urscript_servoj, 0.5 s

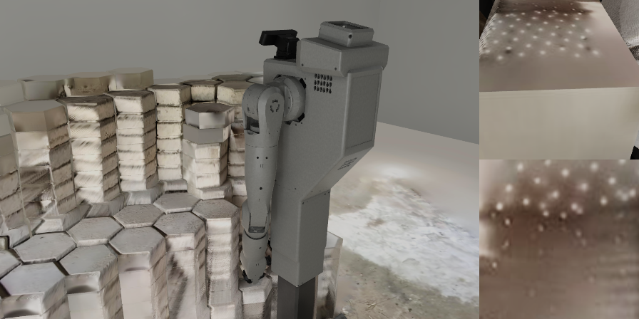R joints -19 -16 89 16 46 33 -42, 357 -117 615, 36 77 -52, 55 27 79, 78. L joints 1 1 -39 -23 -70 -22 -38, 314 -19 619, 67 -61 -42, -60 -12 -79, 78. Camera -1037 1148 1836, 73 -59 -34, -63 -78 0
servoj([-0.3322, -0.2755, 1.5554, 0.2827, 0.7949, 0.5712, -0.7337]) # right
rq_move(35) # right
servoj([0.0119, 0.0256, -0.6727, -0.3997, -1.2288, -0.3881, -0.6559]) # left
rq_move(35) # left

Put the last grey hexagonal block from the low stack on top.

servoj([-0.3146, -0.3138, 1.4839, 0.3612, 0.8354, 0.5431, -0.7372]) # right
rq_move(156) # right
servoj([0.0118, 0.0269, -0.6766, -0.4006, -1.2242, -0.3764, -0.6575]) # left
rq_move(146) # left
